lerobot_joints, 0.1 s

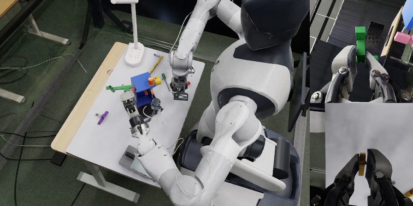R joints 5 -58 -28 -116 -13 -18 62, 283 -65 62, -5 11 -99, 96 26 -2, 9. L joints 47 -18 -10 -109 98 46 16, 449 180 312, 64 -69 33, 8 -37 -93, 12. Camera 110 743 1244, 19 -51 -84, -94 -35 0
{"right_j1.pos": 5.3, "right_j2.pos": -58.0, "right_j3.pos": -28.5, "right_j4.pos": -116.4, "right_j5.pos": -12.8, "right_j6.pos": -18.2, "right_j7.pos": 62.3, "right_grip.pos": 8, "left_j1.pos": 47.4, "left_j2.pos": -18.4, "left_j3.pos": -10.5, "left_j4.pos": -109.3, "left_j5.pos": 97.8, "left_j6.pos": 45.7, "left_j7.pos": 16.2, "left_grip.pos": 10}

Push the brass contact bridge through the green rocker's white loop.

{"right_j1.pos": 6.0, "right_j2.pos": -54.1, "right_j3.pos": -27.1, "right_j4.pos": -116.9, "right_j5.pos": -10.7, "right_j6.pos": -20.2, "right_j7.pos": 59.6, "right_grip.pos": 0, "left_j1.pos": 49.8, "left_j2.pos": -17.4, "left_j3.pos": -9.0, "left_j4.pos": -107.9, "left_j5.pos": 95.7, "left_j6.pos": 47.9, "left_j7.pos": 22.5, "left_grip.pos": 0}
